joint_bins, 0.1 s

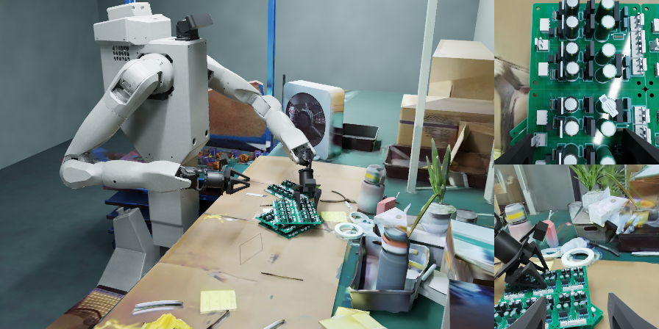R joints 38 -17 2 130 -21 -6 8, 399 -178 229, 93 35 -8, 33 -93 -16, 43. L joints 50 37 -78 -87 38 40 23, 592 9 71, 19 -49 -85, -93 -37 0, 61. Camera 949 -1727 898, -31 89 -34, 94 33 0

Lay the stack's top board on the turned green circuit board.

128 128 128 128 128 128 128 124 128 128 128 128 128 128 128 176
